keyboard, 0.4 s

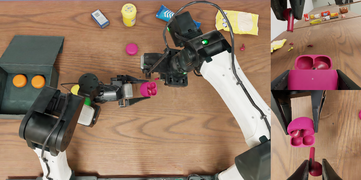R 83 699 288, -34 94 9, 1 -10 100, 16. L 37 769 268, 99 2 10, 10 22 -97, 49. Camera 906, 1 94 33, 100 -1 0

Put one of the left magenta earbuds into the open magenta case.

R> d2 f5 s3 k1 x5 L> x7
